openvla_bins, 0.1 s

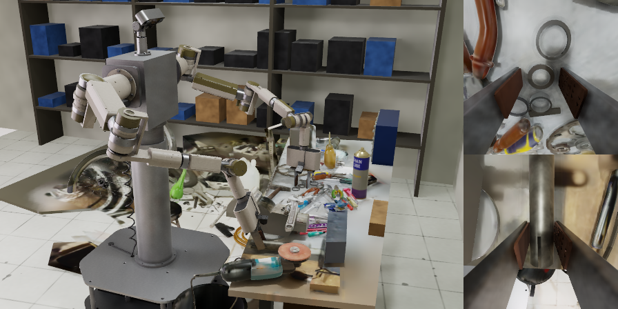R 102 304 1632, 39 89 25, -18 33 -93, 30. L 314 132 2125, 0 94 35, -88 -16 45, 47. Camera 867, 0 -94 -34

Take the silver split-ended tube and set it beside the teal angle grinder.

128 128 128 128 129 128 148 128 128 128 128 128 128 63
